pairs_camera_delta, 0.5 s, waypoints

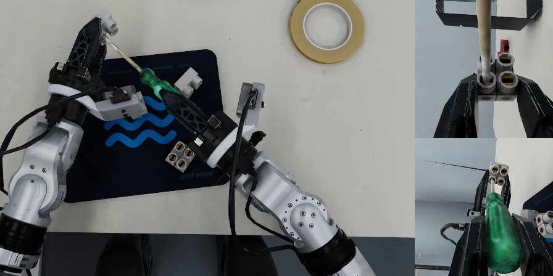R -49 -53 623, -74 -66 14, 13 7 99, 23. L -147 -143 651, 30 -93 22, -3 22 97, 32. Camera 728, 4 -14 -99

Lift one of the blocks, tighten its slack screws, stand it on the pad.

R: position x=+25 y=+13 z=+5 rotation rx=+14.6 ry=+12.9 rz=-2.8 grip=-23 | L: position x=-1 y=+0 z=-1 rotation rx=+0.4 ry=+0.3 rz=+0.0 grip=-32
